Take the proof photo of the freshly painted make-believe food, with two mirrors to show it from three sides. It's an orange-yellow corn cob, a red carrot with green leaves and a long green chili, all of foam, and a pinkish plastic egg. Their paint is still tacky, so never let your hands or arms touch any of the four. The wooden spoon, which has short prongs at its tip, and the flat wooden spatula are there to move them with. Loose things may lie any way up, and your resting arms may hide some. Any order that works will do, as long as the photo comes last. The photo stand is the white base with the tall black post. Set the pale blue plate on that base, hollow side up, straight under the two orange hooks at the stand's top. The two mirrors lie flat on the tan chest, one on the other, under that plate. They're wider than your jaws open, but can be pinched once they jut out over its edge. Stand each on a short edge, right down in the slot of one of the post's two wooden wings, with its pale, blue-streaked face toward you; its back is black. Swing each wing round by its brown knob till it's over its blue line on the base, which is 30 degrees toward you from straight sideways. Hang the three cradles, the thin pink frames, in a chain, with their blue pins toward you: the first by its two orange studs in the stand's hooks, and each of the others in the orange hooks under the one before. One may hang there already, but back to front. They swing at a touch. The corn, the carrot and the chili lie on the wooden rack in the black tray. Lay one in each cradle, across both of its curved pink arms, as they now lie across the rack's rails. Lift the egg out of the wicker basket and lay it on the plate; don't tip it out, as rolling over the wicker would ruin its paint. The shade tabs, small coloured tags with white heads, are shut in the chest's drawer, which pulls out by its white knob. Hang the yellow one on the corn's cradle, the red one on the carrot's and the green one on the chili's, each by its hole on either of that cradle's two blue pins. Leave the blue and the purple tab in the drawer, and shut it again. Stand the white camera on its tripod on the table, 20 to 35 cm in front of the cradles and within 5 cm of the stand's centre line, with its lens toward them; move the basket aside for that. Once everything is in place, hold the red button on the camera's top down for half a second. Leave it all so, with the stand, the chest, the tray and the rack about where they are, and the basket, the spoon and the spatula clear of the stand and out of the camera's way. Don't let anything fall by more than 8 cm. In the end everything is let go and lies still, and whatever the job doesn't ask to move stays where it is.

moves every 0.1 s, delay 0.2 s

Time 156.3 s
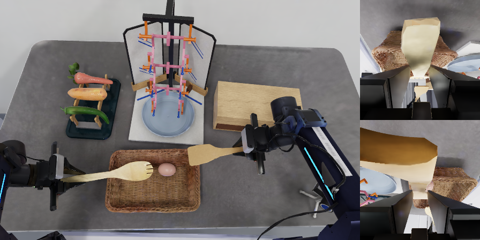C562 R542677318447584503505507400021 L436687301570570516480498598023

R488499497500501494490
R494496501
R497495501
R496496500
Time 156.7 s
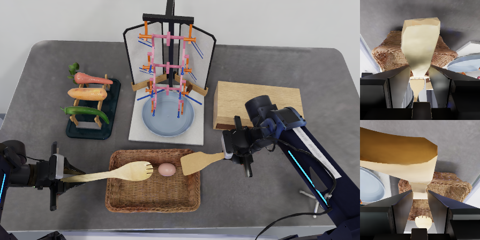C562 R537678317457590501509506401021 L436687301570570516480498598023

R496496500
R496496500
R497497499
R497498499
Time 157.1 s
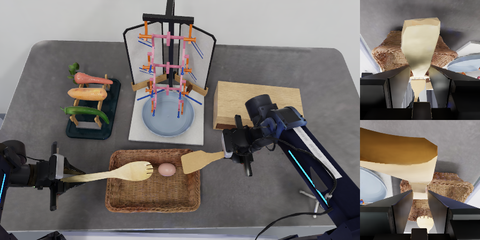C562 R537677317457590502508506401021 L436687301570570516480498598023

R498498499
hold
hold
hold
